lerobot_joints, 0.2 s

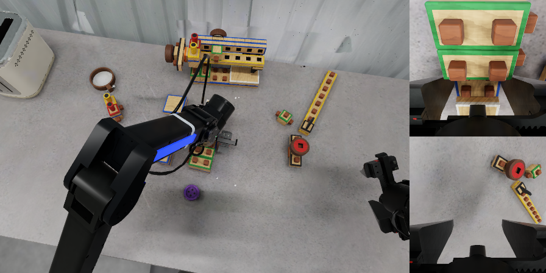R joints -26 74 46 -38 -11 45, 273 -350 182, 42 1 -91, 85 36 39, 70. L joints -32 136 90 -29 -7 -22, 415 14 15, 24 -4 -97, 15 99 0, 63. Camera 134 1 757, 37 3 -93, 8 -100 0
{"right_j1.pos": -25.6, "right_j2.pos": 73.7, "right_j3.pos": 46.1, "right_j4.pos": -37.9, "right_j5.pos": -11.0, "right_j6.pos": 44.9, "right_grip.pos": 76, "left_j1.pos": -31.9, "left_j2.pos": 136.0, "left_j3.pos": 90.5, "left_j4.pos": -28.7, "left_j5.pos": -7.0, "left_j6.pos": -22.0, "left_grip.pos": 69}

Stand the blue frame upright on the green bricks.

{"right_j1.pos": -25.6, "right_j2.pos": 73.7, "right_j3.pos": 46.1, "right_j4.pos": -37.9, "right_j5.pos": -11.0, "right_j6.pos": 44.9, "right_grip.pos": 75, "left_j1.pos": -31.9, "left_j2.pos": 136.1, "left_j3.pos": 90.6, "left_j4.pos": -28.8, "left_j5.pos": -7.0, "left_j6.pos": -22.0, "left_grip.pos": 24}
